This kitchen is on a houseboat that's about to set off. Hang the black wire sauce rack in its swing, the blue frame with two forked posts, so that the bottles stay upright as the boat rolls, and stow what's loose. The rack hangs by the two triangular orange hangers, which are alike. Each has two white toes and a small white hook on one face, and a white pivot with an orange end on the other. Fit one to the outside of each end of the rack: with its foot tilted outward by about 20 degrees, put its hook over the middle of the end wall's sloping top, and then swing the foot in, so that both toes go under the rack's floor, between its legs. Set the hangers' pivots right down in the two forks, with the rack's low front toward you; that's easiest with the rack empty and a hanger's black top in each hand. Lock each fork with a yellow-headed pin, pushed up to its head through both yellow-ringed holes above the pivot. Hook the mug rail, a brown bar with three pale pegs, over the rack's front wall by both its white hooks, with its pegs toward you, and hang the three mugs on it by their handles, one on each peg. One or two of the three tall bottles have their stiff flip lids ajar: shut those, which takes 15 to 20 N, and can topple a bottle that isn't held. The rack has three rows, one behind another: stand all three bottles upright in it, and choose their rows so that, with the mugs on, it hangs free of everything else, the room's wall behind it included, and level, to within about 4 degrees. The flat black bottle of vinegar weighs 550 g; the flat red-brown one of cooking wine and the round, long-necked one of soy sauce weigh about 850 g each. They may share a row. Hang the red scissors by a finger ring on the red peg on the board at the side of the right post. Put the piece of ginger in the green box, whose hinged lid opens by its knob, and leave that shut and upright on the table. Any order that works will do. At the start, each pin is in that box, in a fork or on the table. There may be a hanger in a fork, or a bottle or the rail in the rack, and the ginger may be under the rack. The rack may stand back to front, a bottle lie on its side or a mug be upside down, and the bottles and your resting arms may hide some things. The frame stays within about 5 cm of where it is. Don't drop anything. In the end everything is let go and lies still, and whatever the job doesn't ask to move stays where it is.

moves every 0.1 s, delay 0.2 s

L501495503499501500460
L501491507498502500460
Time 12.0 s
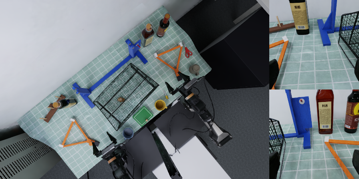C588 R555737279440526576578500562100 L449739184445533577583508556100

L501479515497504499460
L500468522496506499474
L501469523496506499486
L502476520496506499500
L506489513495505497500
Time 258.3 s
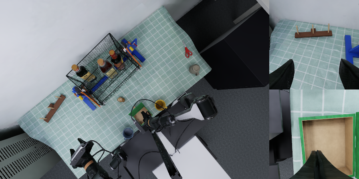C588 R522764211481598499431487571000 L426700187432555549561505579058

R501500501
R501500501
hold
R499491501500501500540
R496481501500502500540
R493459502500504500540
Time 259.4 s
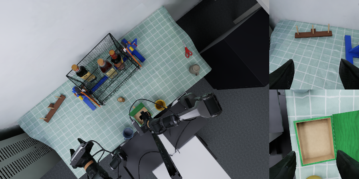C588 R518745212479598500439487578055 L426700187432555549561505579058

R446497538500546511500
R444500541499547513500
R443500542498546517500
R443499543497545519500
R450513536498538516500
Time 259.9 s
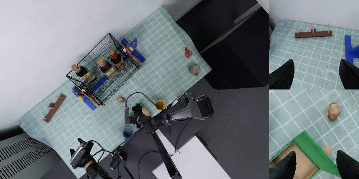C588 R495741226470594517502483598055 L426700187432555549561505579058

R458527530499532512500
R471548519501522505500
R480561511503515500500
R488554505503509498500
R493544503502506498500
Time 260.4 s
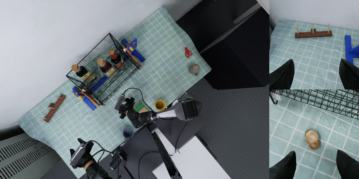C588 R480751237469590530544485589055 L426700187432555549561505579058

R496525501
R497512500
R498505500
R498504500
R498504500
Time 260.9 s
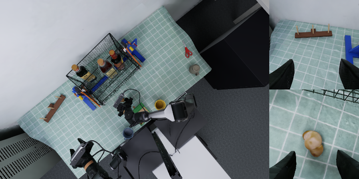C588 R478764238474590534550483585055 L426700187432555549561505579058

R498504500
R499503500
R499503500
hold
hold
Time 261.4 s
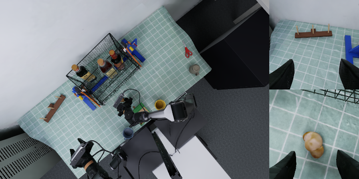C588 R478764239473590534550483585055 L426700187432555549561505579058

R498505501
R497510503
R494519506
R492526510500501500500
R492525510
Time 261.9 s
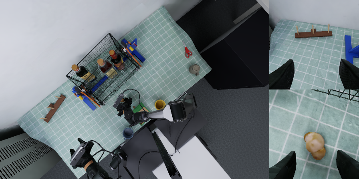C588 R477768239473590534549482585055 L426700187432555549561505579058

R493521510
R495512507
R497506504
R499502502
R499500502
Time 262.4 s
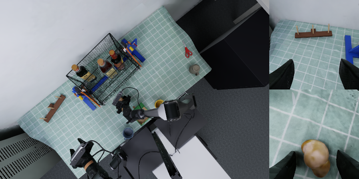C588 R475776242473590534550482585055 L426700187432555549561505579058

R499500502500501501460
R500500502500501500460
R500500502500501500460
R501500502501500500464
R500500501500500500464
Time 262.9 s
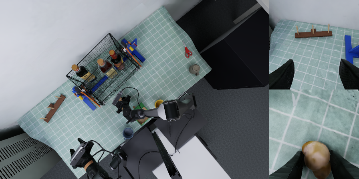C588 R474776242473590535550483585037 L426700187432555549561505579058

R500500501500500500464
hold
hold
hold
hold
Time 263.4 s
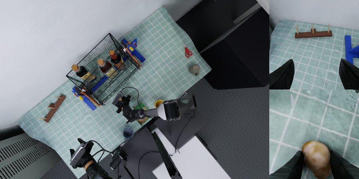C588 R474776242473590535550482585037 L426700187432555549561505579058

R500497499
R500493499
R501480500
R500466499
R500461500
R499462500
R500475500
R501485500
R501491499
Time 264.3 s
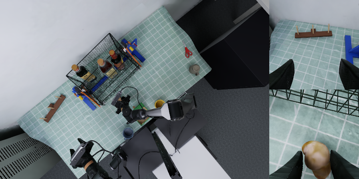C588 R474766242472590534550483585037 L426700187432555549561505579058

R500493499
R499493499
R499493499
R499494499
R499495499
